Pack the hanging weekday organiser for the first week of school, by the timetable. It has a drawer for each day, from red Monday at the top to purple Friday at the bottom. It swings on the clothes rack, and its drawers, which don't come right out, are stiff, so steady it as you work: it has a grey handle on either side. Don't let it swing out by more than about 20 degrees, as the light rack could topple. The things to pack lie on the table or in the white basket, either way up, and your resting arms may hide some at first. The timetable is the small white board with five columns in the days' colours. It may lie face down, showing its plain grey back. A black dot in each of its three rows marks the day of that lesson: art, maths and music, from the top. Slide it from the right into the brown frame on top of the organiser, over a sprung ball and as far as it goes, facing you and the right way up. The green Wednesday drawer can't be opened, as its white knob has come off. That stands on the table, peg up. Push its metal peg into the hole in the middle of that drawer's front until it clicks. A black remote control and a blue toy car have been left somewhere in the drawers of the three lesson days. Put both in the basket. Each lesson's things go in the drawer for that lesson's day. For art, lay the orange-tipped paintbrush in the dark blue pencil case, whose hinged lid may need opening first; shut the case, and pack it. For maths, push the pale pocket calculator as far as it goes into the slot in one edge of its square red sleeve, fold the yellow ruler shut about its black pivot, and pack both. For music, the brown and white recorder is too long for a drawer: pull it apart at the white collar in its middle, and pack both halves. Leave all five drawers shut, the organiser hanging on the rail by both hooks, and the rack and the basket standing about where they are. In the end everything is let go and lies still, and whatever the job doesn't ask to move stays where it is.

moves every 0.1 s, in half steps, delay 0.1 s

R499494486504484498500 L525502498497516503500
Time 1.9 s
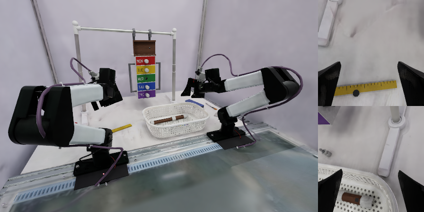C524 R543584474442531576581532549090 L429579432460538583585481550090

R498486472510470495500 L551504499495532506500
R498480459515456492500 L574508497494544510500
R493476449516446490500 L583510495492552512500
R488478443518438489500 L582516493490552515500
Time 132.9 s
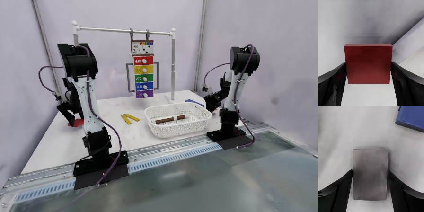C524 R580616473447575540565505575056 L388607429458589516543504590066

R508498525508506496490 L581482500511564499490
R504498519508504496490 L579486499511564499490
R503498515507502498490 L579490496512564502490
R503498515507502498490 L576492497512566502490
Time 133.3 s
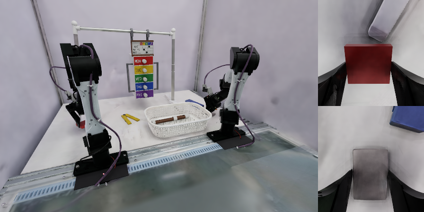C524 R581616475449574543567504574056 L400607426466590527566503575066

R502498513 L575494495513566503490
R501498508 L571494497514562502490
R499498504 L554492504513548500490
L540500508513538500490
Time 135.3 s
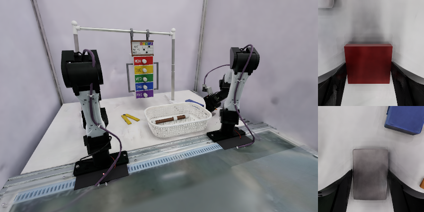C524 R581616476450574545567501574056 L415615422479588543591502541067

L506498508504504498490
L505498504
hold
hold
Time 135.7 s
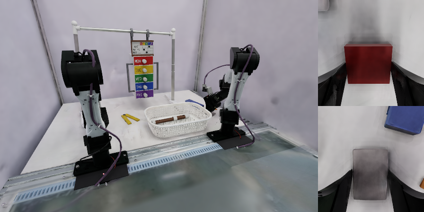C524 R581616476450574545567501574056 L416615423481587545592500540067

hold
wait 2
R500500500500500500515 L497498500500500500514
R500500500500500500515 L497498500500500500511
R500500500500500500514 L497498500500500500510
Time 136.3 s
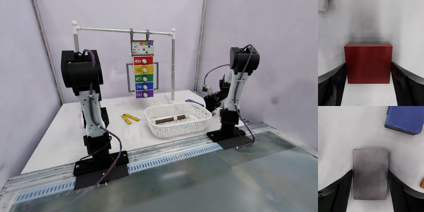C524 R581616476450574545567501574068 L416615423481587545592500539077

hold
hold
hold
hold
R505476494503500505500 L500472500501498498512
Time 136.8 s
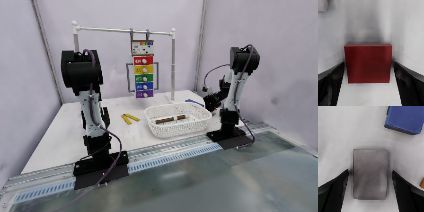C524 R581616476450574545567501574070 L416615423481587545592500539077

R511454491508500509500 L500444500500494497512
R521442481519500521500 L498442499496480492496
R528442479528498529500 L496450499494468485489
R520458486525496526500 L499482489490468484491
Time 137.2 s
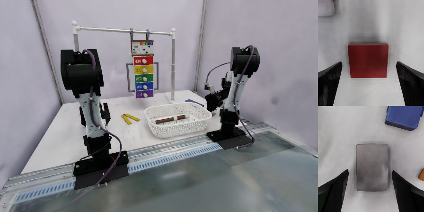C524 R585610474447568551570501572070 L415607426480586547591498542077

R509466484524492528517 L504504477486464480500
R501468483524488528517 L501510477484464481500
R504468483524490528512 L499506483486464483500
R506472487521492525500 L493500489490468487500
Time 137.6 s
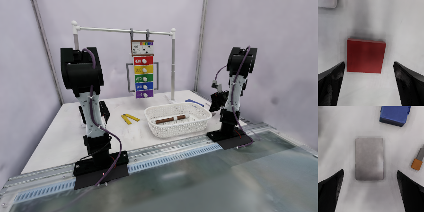C524 R588607470441557556570502572086 L416607424482589541585492553077

R498476496517492520500 L492500488490460484500
R496476505515492513500 L490500487487452481500
R498478509512496508500 L490500487484446476512
R501480511508498506500 L493500486484442476512
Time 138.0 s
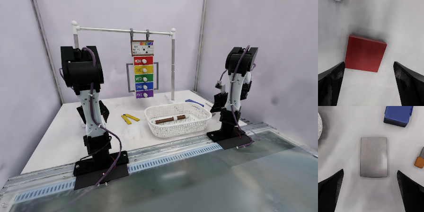C524 R587606469435551557567502574086 L416607424483592536575488566079

R504482511506500505500 L493502484484442473510
R504482511506500505500 L496502481484440473500
R504486511506500505500 L496502481482440472500
R503492505 L500502482482440472500
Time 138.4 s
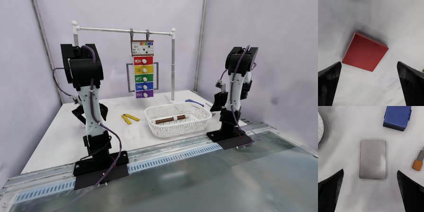C524 R588604470435549558567501575086 L414606424486595528555484582088

L503502484482442472500
L504502483483442470500
L504500483483442470500
L504500483483442470500
